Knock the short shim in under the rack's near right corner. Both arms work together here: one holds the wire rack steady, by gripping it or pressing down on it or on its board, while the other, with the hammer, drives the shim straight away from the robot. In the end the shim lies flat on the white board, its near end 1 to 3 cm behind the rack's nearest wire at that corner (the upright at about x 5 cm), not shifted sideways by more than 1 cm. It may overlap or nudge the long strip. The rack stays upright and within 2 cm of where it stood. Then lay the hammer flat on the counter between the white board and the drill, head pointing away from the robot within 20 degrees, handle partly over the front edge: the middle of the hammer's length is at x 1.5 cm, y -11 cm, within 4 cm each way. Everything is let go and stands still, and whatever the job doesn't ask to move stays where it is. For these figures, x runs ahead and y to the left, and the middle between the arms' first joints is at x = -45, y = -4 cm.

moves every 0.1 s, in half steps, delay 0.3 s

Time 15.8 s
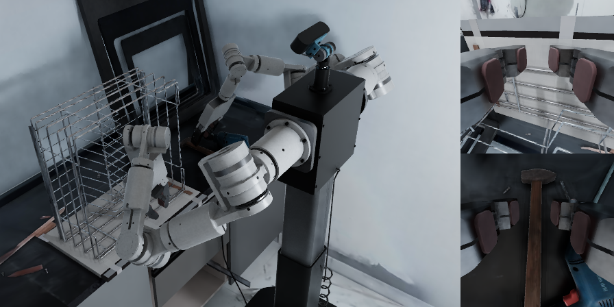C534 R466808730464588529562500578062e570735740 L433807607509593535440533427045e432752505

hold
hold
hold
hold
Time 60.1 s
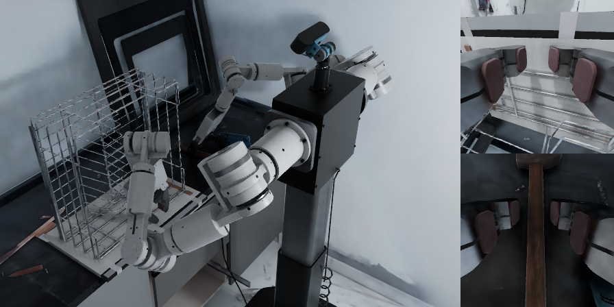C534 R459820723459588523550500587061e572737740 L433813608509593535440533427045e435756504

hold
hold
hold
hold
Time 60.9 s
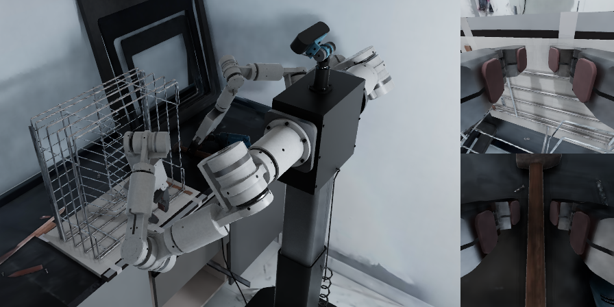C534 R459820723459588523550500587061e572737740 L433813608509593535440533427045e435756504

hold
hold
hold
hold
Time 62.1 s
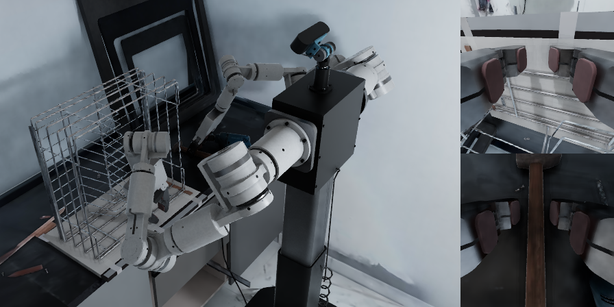C534 R459820723459588523550500587060e572737740 L433813608509593535440533427045e435756504

hold
hold
hold
hold
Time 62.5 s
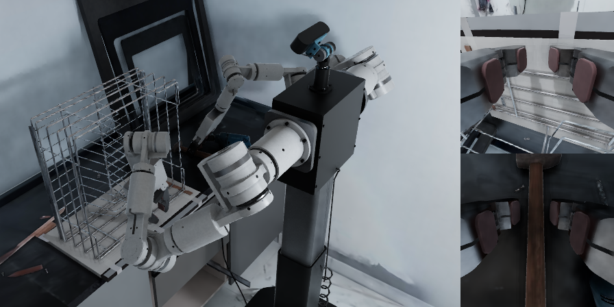C534 R459820723459588523550500587059e572737740 L433813608509593535440533427045e435756504

hold
hold
hold
hold
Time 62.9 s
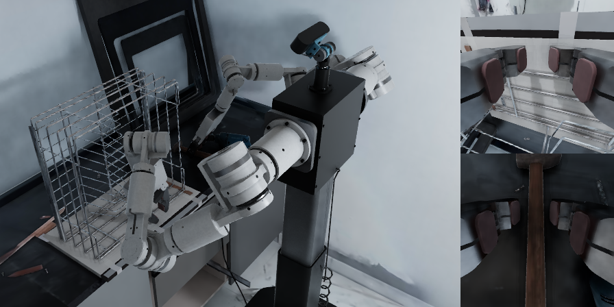C534 R459820723459588523550500587059e572737740 L433813608509593535440533427045e435756504

hold
hold
hold
hold
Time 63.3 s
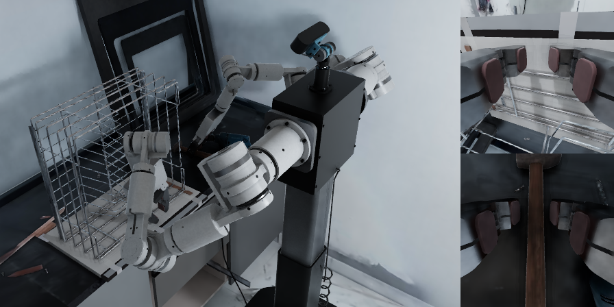C534 R459820723459588523550500587059e572737740 L433813608509593535440533427045e435756504

hold
hold
hold
hold
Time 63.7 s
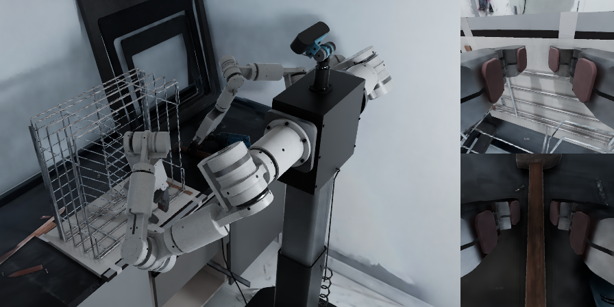C534 R459820723459588523550500587059e572737740 L433813608509593535440533427045e435756504

hold
hold
hold
hold
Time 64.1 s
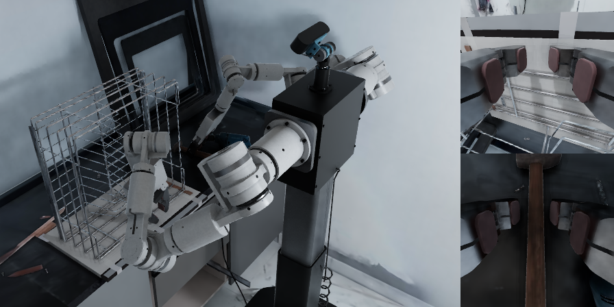C534 R459820723459588523550500587059e572737740 L433813608509593535440533427045e435756504

hold
hold
hold
hold
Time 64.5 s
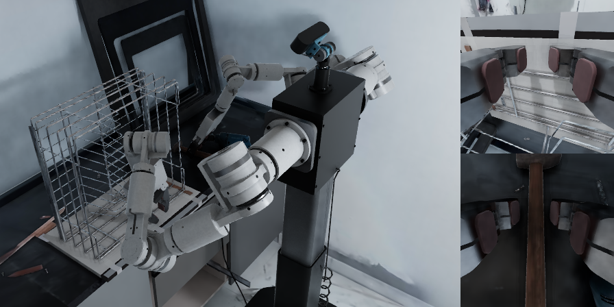C534 R459820723459588523550500587058e572737740 L433813608509593535440533427045e435756504

hold
hold
hold
hold
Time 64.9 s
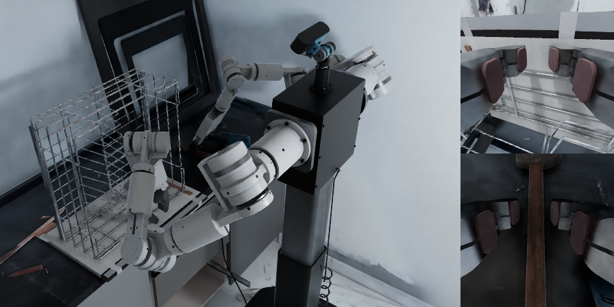C534 R459820723459588523550500587059e572737740 L433813608509593535440533427045e435756504

hold
hold
hold
hold
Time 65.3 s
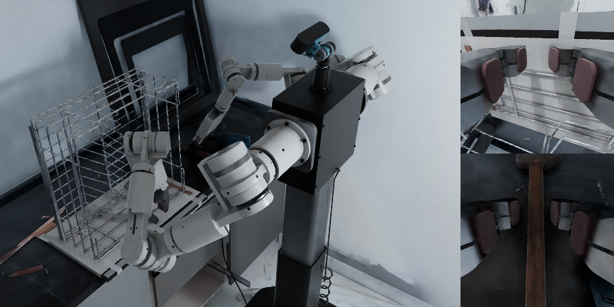C534 R459820723459588523550500587060e572737740 L433813608509593535440533427045e435756504

hold
hold
hold
hold
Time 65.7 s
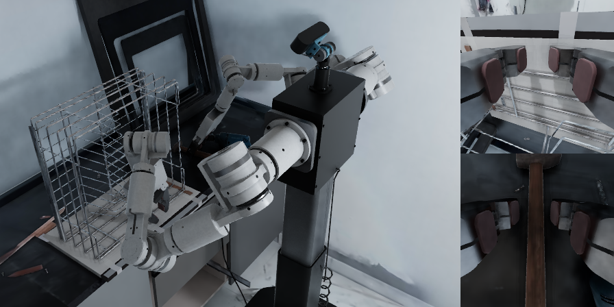C534 R459820723459588523550500587059e572737740 L433813608509593535440533427045e435756504

R500500500500500500460
R500500500500500500460
R500498500500500500478
R500498500500500500492
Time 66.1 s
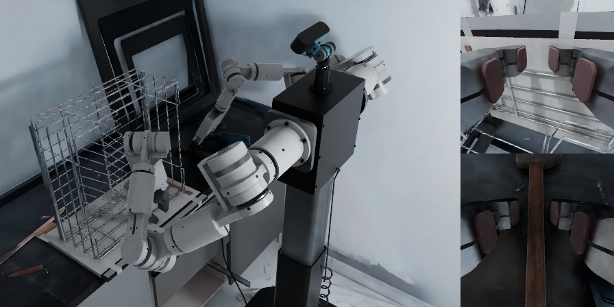C534 R459820723459588523550500587045e572737740 L433813608509593535440533427045e435756504

R500500500500500500495
hold
hold
hold
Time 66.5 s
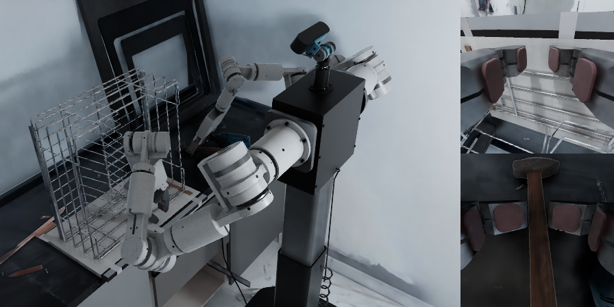C534 R459820723459588523550500587004e572737740 L433813608509593535440533427045e435756504

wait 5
R501478487500498500497
R505456476500494500497 L500502500
R508440460500488500497 L500504500
R511430447500484500497 L502506499
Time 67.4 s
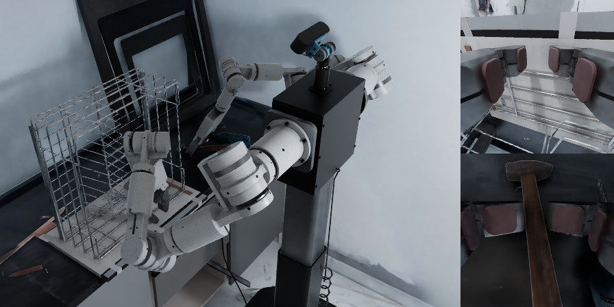C534 R460820723460588523550500587004e571737740 L433813608509593535440533427045e435756504

R518452437498460501497 L500506500
R524476428497436502497e555520534 L500504500e510512507
R532492429498432501497e561532529 L500504500e512514509
R537504428497434500497 L501504502
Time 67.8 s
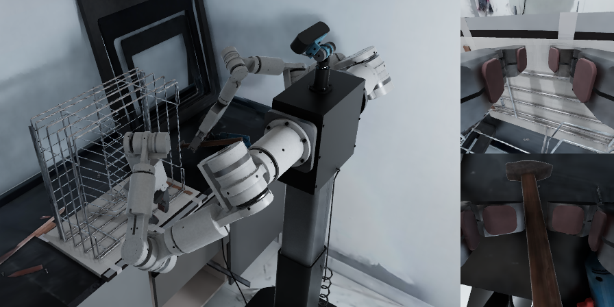C534 R462808712457589517537500593004e571733742 L433813608509593535440533427045e435757504

R534500425497434502497 L500504500
R536502427497434502497 L500504500
R534502428497432500497 L500504500
R533502426497432500497e492510489 L500506500
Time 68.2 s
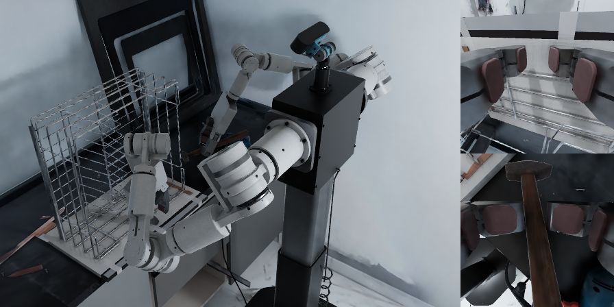C534 R468805696454588492486502599004e581736748 L433814608509593535440533427045e436758505

R530502426497434500497e476512478 L500504500e510514507
R529498424496434501497 L500504500e512514509
R524502421496434501497 L503504500
R518504423498436501497 L502504499
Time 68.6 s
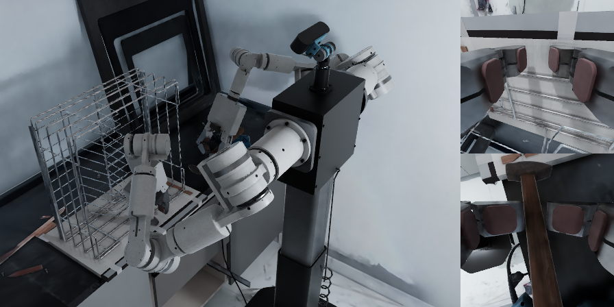C534 R477806677467588465432503573004e581737747 L432815608509593535440533427045e437759505

R500514426497454500497 L500504500
R481522427498472501497 L500506500
R473524446500480500497 L500504500
R471522467500486500497e456500450 L500504500e510512510
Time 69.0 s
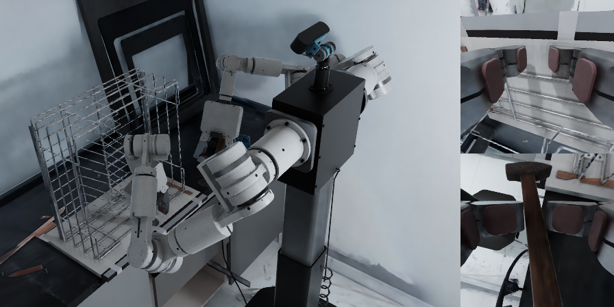C534 R480808661485587452407504537004e570736739 L432816608509593535440533427045e438761506

R469520495499494498497e472502466 Le511512512
R472518516
R483508510
R494500502
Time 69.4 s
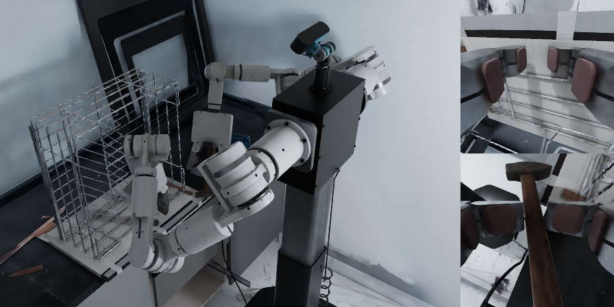C534 R474813654490586451404504526004e561735731 L432816608509593535440533427044e439762507

hold
hold
hold
R501506504
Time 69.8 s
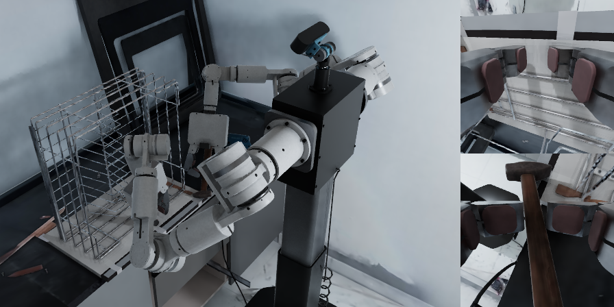C534 R473815656491587451404505526004e559735729 L432816608509593535440533427044e440762507

R501510512
R495510514
R488508514
R466508535
R446510555
R466504535
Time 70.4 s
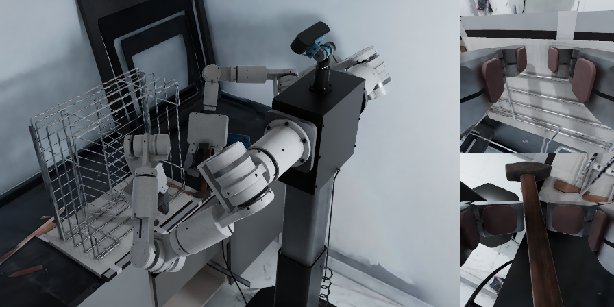C534 R472816658491587451404505526004e559734729 L432816608509593535440533427044e440762507

R492498506
R522492493
R545484490
R534492495
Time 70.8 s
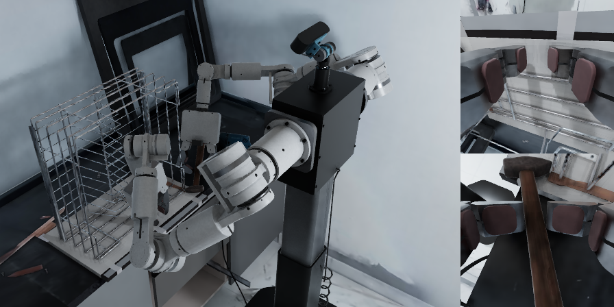C534 R464817666490587451404504526004e556729727 L432816608509593535440533427044e440762507

R517502500
R494510509
R479514518
R485506511
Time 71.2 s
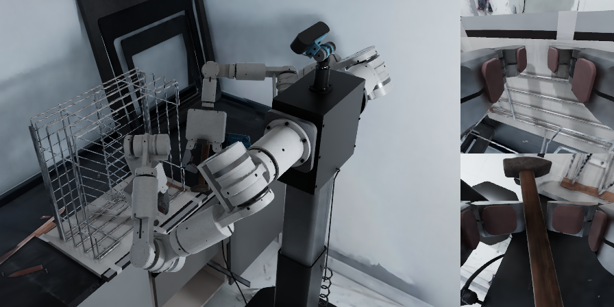C534 R470815664491586451404504526004e559732730 L432816608509593535440533427044e440762507

hold
hold
hold
R475504516
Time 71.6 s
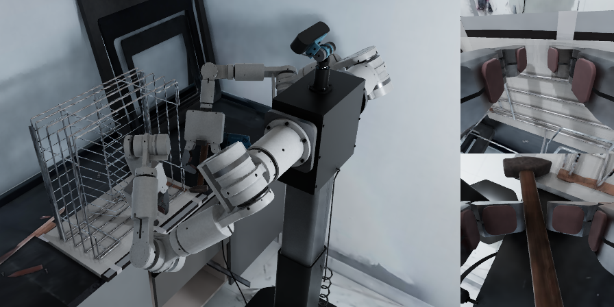C534 R468817666491587451404505526004e557730728 L432816608509593535440533427044e440762507

R449506535
R464500522
R491496504
R517492490
R534488482
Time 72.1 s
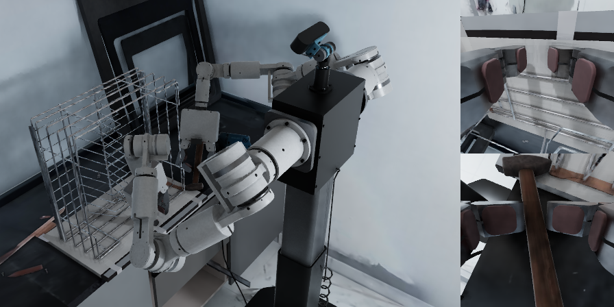C534 R462818671490587451404504526004e554727726 L432816608509593535440533427044e440762507

R532486489
R526482495
R513490501
hold
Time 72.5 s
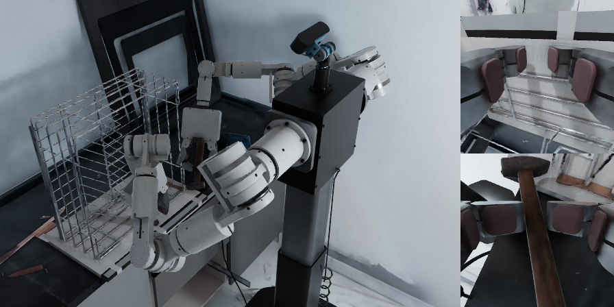C534 R466816668491586451404504526004e556728728 L432816608509593535440533427044e440762507

hold
hold
R508480511501506502498 L503478498
R519460523500514500498 L506456495
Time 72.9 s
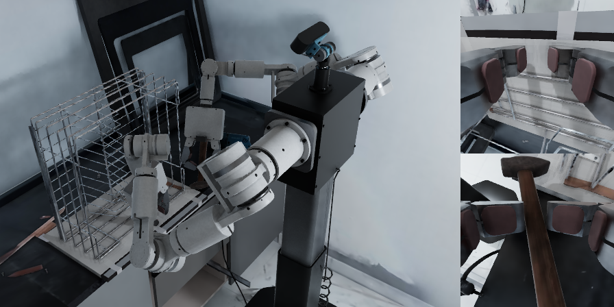C534 R468814668491586451404505526004e559730732 L432816608509593535440533427044e439762508

R527444540500522500498 L507446492
R531432549502528499498 L507444485
R524448542503542500498 L507444480
R512468533503556500498 L509444478
R505492524503562498498 L507450480e490490517
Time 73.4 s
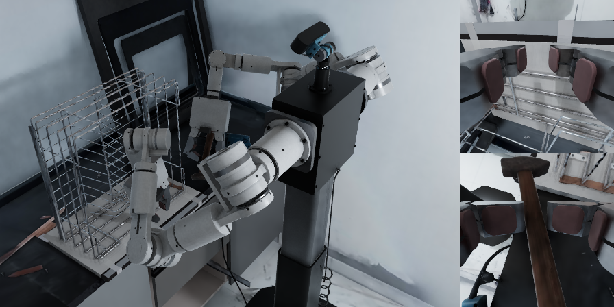C534 R473802674484587453409505542004e568731739 L435806605509593534440533427045e436759510

R495506516503566498498 L506456481e493492518
R493512510503568498499 L504476492
R494512509504568499499 L500494500
R492508506504568499499e474520472
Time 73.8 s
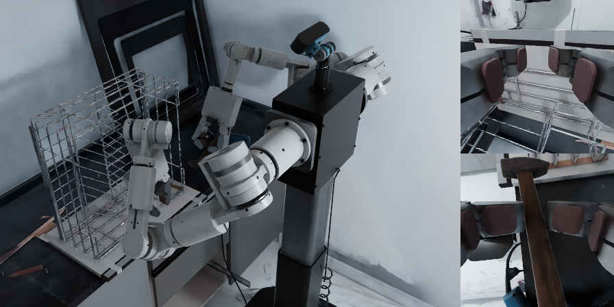C534 R473798680465588467439505579003e577734746 L436796600509593534441533427045e434756512

R489508508503568498499e450520452
R488506501502568499500
R489506498503566500500
R487506499504566499500
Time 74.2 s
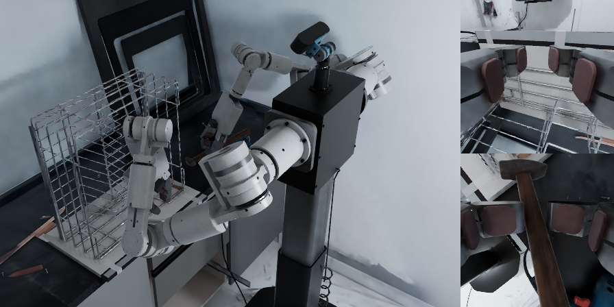C534 R472801683456589489483504599003e575737743 L436795600509593535440533427045e434756513

R486506498503568498500
R489514495502558499500
R491520494502550499500 Le507508512
R495530496502532499500e469476468 Le508508514
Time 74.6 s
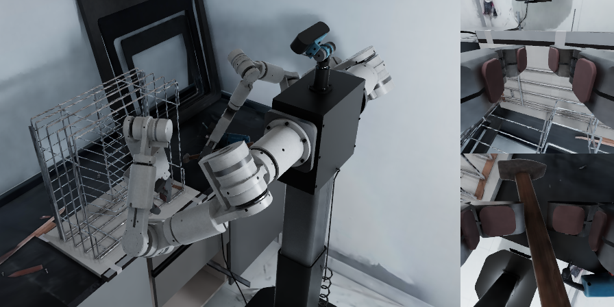C534 R470803685459590518543502590003e560738726 L436795600509593535441533427045e434756514

R495538494502512499500e486476498
R500546507502508499500
R501552502500510500500
R502548499500508500500
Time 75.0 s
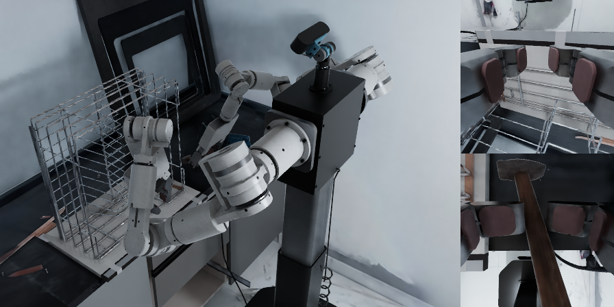C534 R468809684466590528564500577003e551737715 L436795600509593535441533427045e435757515

R502542499502506499500e498502494
R500524500e496492501
R500504503 Le505506511
Le505506511
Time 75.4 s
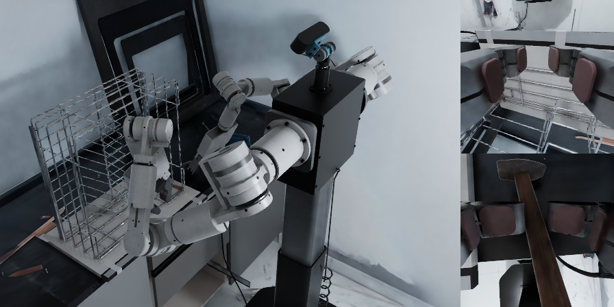C534 R469819685468590530569500573003e552739714 L436795600509593535440533427045e435757515

hold
hold
hold
R500494500500500500540
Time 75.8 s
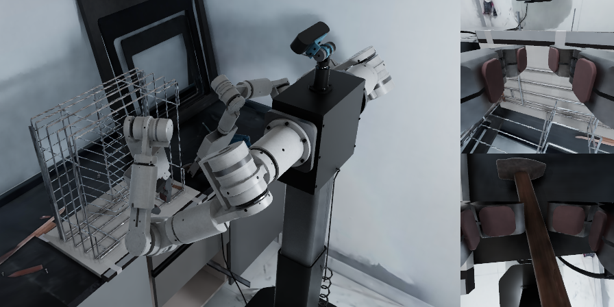C534 R469820685468590531569499573003e551738714 L437795600509593535440533427045e435758516

R500488500500500500540
R500484500500500500540
R500484500500500500510
R500478500
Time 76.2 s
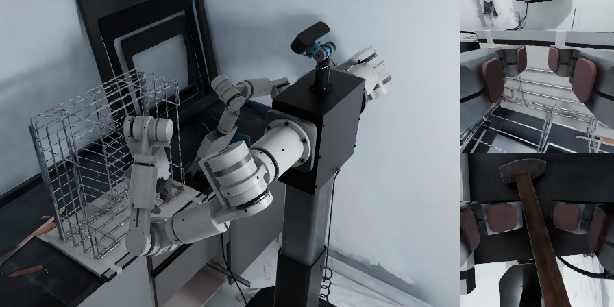C534 R468819685468589531569499573042e551737714 L437795600509593535440533427045e436758516

R500472500
R497456500496500498500
R497442500495500496500e486456508
R504428502494500495500e484446509
